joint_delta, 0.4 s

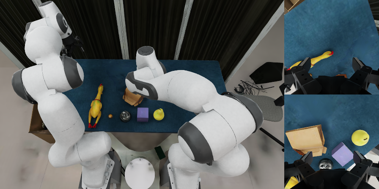R joints 3 -12 28 -142 6 132 23, 387 -10 219, 2 -1 -100, -66 -75 0, 85. L joints 20 18 1 -95 -8 105 -84, 588 432 277, -8 -17 -98, 88 -47 1, 85. Camera -161 -26 1090, 51 4 -86, 6 -100 -1

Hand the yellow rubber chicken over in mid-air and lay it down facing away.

R502493497502520485506501 L500500500500500500500501
